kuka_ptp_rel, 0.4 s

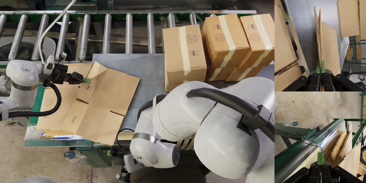R joints 20 30 29 -143 153 146 85, 245 131 -11, 14 75 -65, 19 62 76, 0. L joints -116 -66 127 -108 -15 131 45, 589 253 39, 5 -90 -44, -17 -44 88, 4. Camera 70 10 958, 45 0 -89, -1 -100 0

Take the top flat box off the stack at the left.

R: PTP_REL {A1 0.13, A2 0.09, A3 -0.02, A4 0.08, A5 0.13, A6 0.02, A7 -0.06}
R: GRIP(0.0)
L: PTP_REL {A1 0.28, A2 -0.34, A3 -0.28, A4 0.03, A5 0.57, A6 0.04, A7 -0.36}
L: GRIP(0.4)
